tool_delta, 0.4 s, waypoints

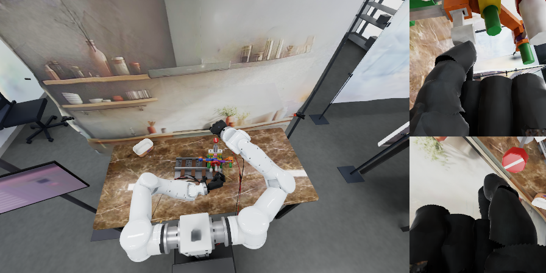R 57 777 625, -30 94 14, 21 21 -95, 0, tips 23 -139 197, 22 -143 178, -24 -127 100, -12 -128 91, 9 -120 81. L 86 1109 530, 28 33 90, 93 -33 -17, 0, tips -2 144 192, -7 137 181, -28 125 101, -16 123 93, 2 118 87. Camera 1262, -2 79 62, 100 2 0

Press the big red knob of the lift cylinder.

R500500501501500500500t499500500i500500500 L493500488501500500500t500500500m500500500
